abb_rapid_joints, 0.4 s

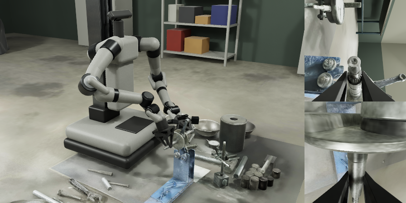R joints -20 59 -52 -125 -26 54 -39, 461 -195 241, 37 0 -93, 92 -11 37, 18. L joints 5 37 -44 -105 106 -9 -15, 484 -2 248, 82 -56 -10, 8 -6 99, 19. Torso joints 80. Base. Camera 1067 -1356 947, -49 80 -34, 86 52 0
T_ROB_R: MoveAbsJ [-19.5,59.1,-52.3,-125.1,-26.3,53.8,-39.1], vmax, fine, tool0;
T_ROB_R: g_MoveTo 18.1;
T_ROB_L: MoveAbsJ [5.4,37.0,-43.8,-104.6,106.1,-9.3,-14.8], vmax, fine, tool0;
T_ROB_L: g_MoveTo 19.0;
Set_torso [80.0];
Set_base [0.0,0.0,0.0];

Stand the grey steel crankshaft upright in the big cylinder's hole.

T_ROB_R: MoveAbsJ [-12.4,61.8,-43.7,-131.5,-16.4,49.1,-30.1], vmax, fine, tool0;
T_ROB_R: g_MoveTo 0.2;
T_ROB_L: MoveAbsJ [1.6,46.2,-45.0,-116.6,100.9,-14.6,-5.6], vmax, fine, tool0;
T_ROB_L: g_MoveTo 0.0;
Set_base [0.0,-0.2,0.0];
